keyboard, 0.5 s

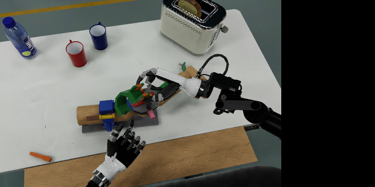R 3 592 310, -77 -28 -58, -53 -23 82, 38, tips -59 121 177, -64 181 194, -64 126 142, -82 132 131, -102 138 120. L -40 646 241, 9 -68 73, 54 65 54, 48, tips 19 117 184, 20 200 192, 28 136 142, 50 141 136, 71 145 129. Camera 867, 0 89 46, 100 0 0

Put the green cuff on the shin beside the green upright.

R> a8 f10 s7 k2 j2 x38 L> d6 r8 w15 k1 e1 l2 z7
